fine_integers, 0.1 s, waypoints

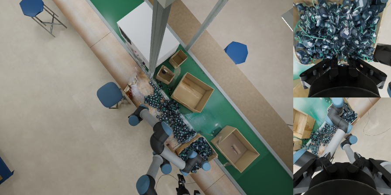R 93 -183 680, 0 0 -100, -66 -75 0, 85. L 334 -354 186, 0 0 -100, -100 -3 0, 29. Camera 222 382 1510, 3 4 -100, 82 -57 0
9282,-18340,67996,29383,-11002,-42,8496,33443,-35439,18587,-22567,21851,66,2870

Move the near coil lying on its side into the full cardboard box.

9276,-18337,68048,29383,-11003,-42,8495,33449,-34300,24449,-22569,21841,118,6883
